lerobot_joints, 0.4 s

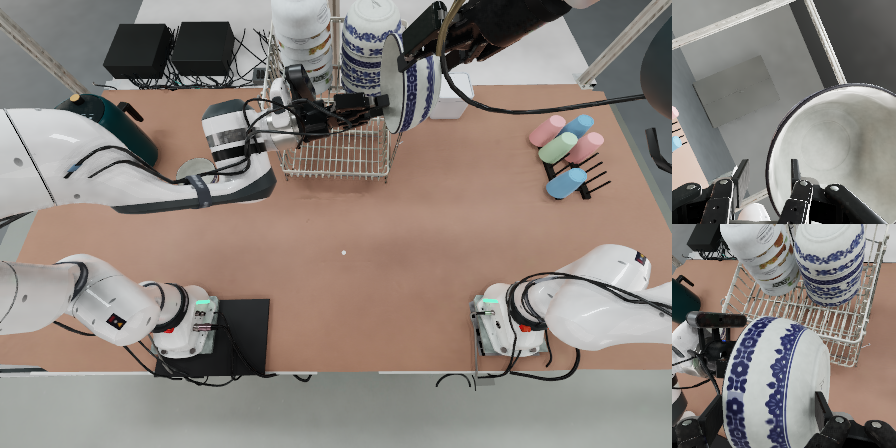R joints 43 -27 8 -103 2 110 38, 304 -109 654, 38 40 -84, 30 -91 -30, 77. L joints -33 -6 -17 -128 -136 125 75, 351 -72 531, 9 -98 19, -41 14 90, 39. Camera -55 18 936, 36 1 -93, -1 -100 -2
{"right_j1.pos": 42.7, "right_j2.pos": -27.0, "right_j3.pos": 8.4, "right_j4.pos": -103.3, "right_j5.pos": 1.6, "right_j6.pos": 110.5, "right_j7.pos": 38.2, "right_grip.pos": 86, "left_j1.pos": -32.6, "left_j2.pos": -6.3, "left_j3.pos": -17.3, "left_j4.pos": -127.7, "left_j5.pos": -136.4, "left_j6.pos": 125.1, "left_j7.pos": 74.7, "left_grip.pos": 44}

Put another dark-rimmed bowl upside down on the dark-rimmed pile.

{"right_j1.pos": 42.7, "right_j2.pos": -28.0, "right_j3.pos": 7.8, "right_j4.pos": -104.0, "right_j5.pos": 1.9, "right_j6.pos": 110.2, "right_j7.pos": 37.3, "right_grip.pos": 42, "left_j1.pos": -32.2, "left_j2.pos": -8.5, "left_j3.pos": -16.7, "left_j4.pos": -130.4, "left_j5.pos": -136.0, "left_j6.pos": 124.0, "left_j7.pos": 74.2, "left_grip.pos": 45}
